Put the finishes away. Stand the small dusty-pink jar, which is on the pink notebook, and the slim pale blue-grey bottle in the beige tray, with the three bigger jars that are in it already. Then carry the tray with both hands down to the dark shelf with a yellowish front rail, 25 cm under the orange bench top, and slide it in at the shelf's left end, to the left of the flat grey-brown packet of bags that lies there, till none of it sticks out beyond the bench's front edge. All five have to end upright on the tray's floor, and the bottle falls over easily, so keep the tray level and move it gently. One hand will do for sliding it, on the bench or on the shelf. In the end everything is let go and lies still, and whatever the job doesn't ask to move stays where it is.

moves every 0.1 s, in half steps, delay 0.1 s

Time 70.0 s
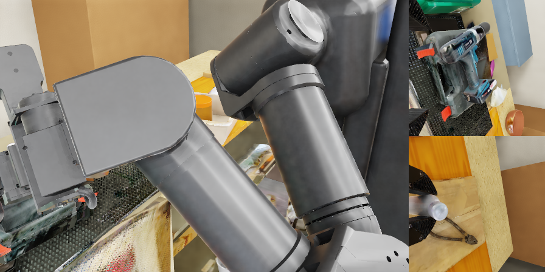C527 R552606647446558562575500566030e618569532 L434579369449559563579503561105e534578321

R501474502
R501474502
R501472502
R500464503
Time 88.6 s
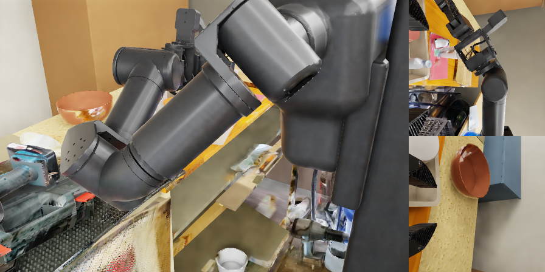C527 R464604579416550520527508596053e598563544 L507578517538525589592500461105e464581382

L537562500487506510500e479472515
L526560495487504510500e482474513
L518552494490504510500e484476512
L512546493492502509500e487480510
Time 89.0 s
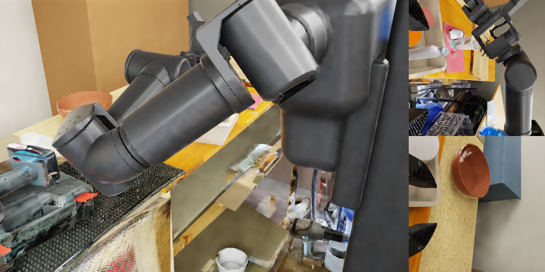C527 R464604579416550520527508596053e598563544 L514590517539535585590503458105e460576385

L508538494492500506500e490484507
L504528495494502505500e494488505
L500516497e497492502
L500508500e498496501
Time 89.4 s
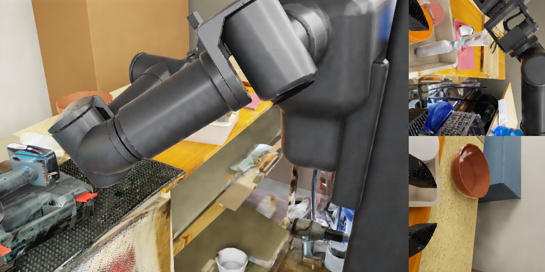C527 R464604579416550520527508596053e598563544 L516596516538540583590505456105e458573387

hold
hold
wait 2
R497508500500500500494 L501508504497496502489
R493516498500500500494 L503516508494494502489
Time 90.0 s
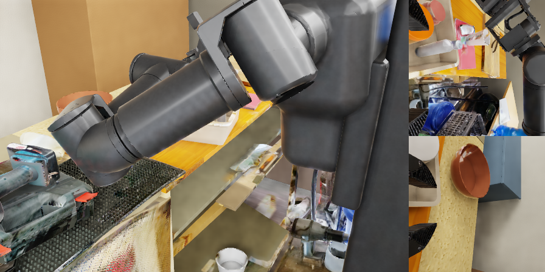C527 R464604579416550520527507596052e598563544 L515597516537541583590505457105e458573387

R494520495498500501487 L512520509491494502468
R494518495498498501490 L511526512490492503472
R494520495500498500493 L514526512490492503480
R496516495 L510516507494494502493
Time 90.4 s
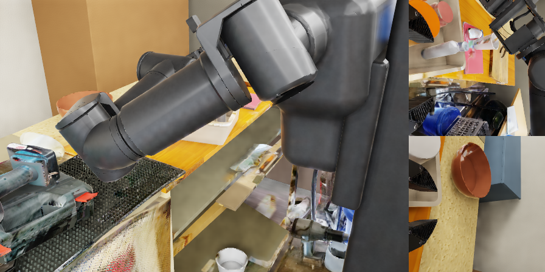C527 R463607579416550520527508596041e597565544 L516602518531547583592505462076e459574392

R494514495500500500490 L509516506494494502477
R495518496500500500491 L512524509491494502477
R492524493498500501493 L516526511490492503482
R495516496 L510518507494494502493
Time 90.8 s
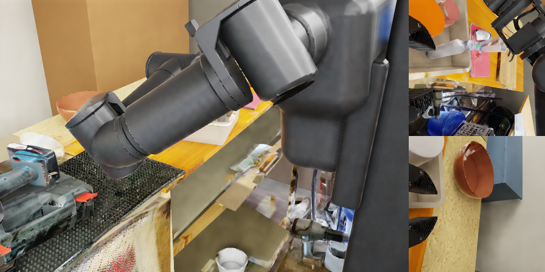C527 R461610579416550520527507596032e596567543 L517606520526552581594505467054e462576397

R496520495499500498495 L510516507496496501480
R496522495 L506524508493494500481
R494524495 L513528508491494502485
R495514496 L509518506494496502494
